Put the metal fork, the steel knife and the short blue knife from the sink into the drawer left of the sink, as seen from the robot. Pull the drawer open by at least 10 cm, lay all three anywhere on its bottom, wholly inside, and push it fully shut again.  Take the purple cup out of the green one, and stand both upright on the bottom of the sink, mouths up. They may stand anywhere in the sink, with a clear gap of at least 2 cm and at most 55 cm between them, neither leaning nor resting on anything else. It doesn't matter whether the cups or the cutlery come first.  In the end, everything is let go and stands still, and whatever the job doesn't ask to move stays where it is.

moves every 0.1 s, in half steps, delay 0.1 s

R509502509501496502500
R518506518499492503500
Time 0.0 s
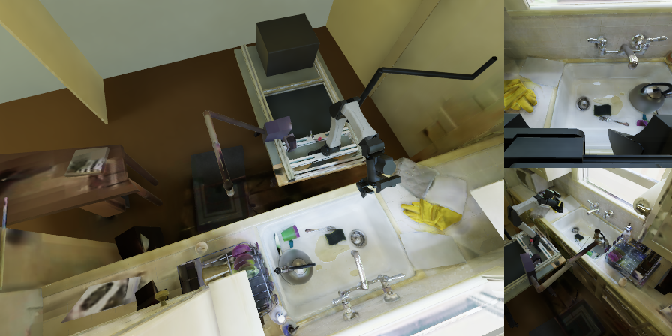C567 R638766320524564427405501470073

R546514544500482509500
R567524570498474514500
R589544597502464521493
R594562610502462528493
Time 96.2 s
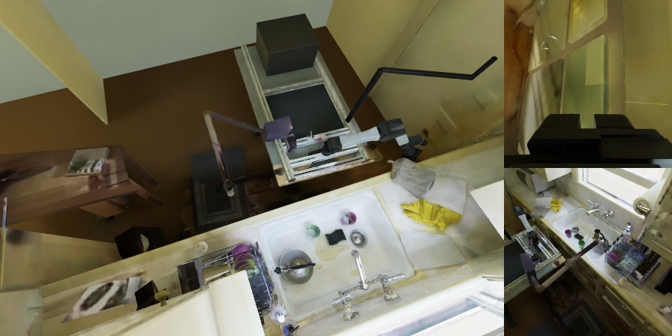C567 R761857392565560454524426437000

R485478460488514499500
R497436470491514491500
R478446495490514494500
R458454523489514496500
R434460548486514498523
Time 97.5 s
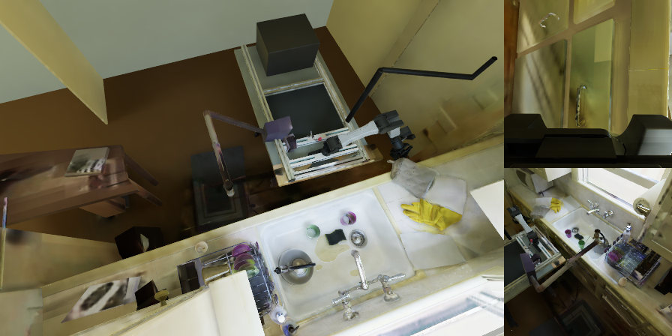C567 R743855399558552437521416450048

R493488537507496496500
R494488538507494496500
R494488538507494496500
R494490534505494497500
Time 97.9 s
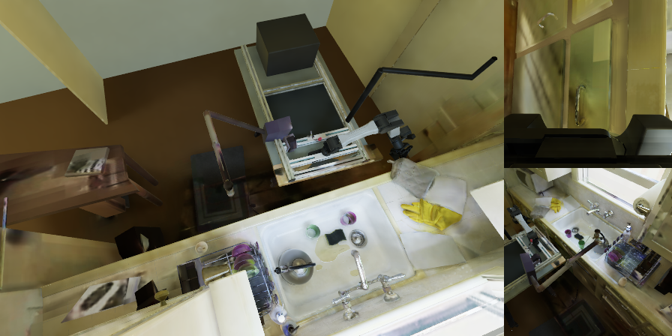C567 R743854399558552437520416449048

R498498523506496499500
R495506509
R496510500
R496508497
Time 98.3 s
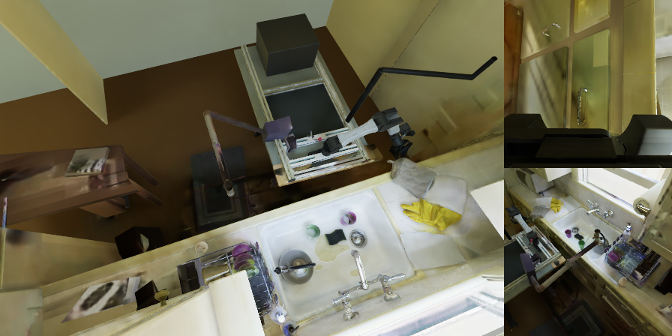C567 R743852404561552440519417448048

R498504496
R500502496
hold
hold
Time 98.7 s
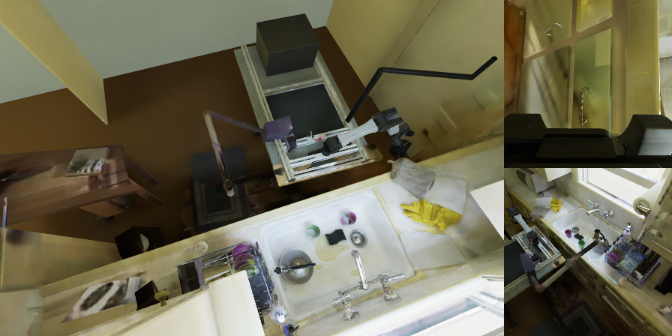C567 R742853404560553440520418447048

hold
hold
hold
hold
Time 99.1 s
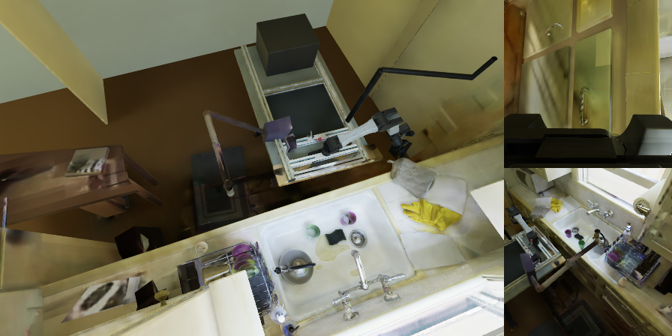C567 R742853404561553441520418447048

hold
hold
hold
hold
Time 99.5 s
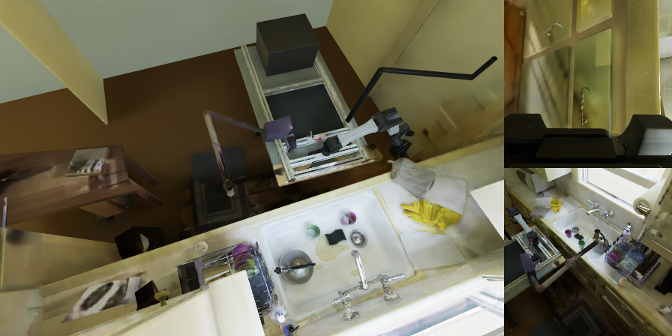C567 R742853404561553441520418447048

hold
hold
hold
hold
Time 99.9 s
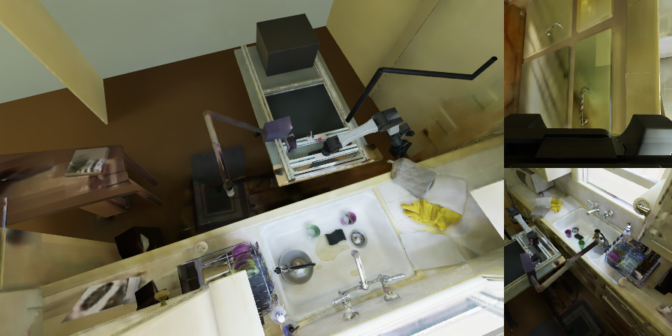C567 R742853404561553441520418447048

done
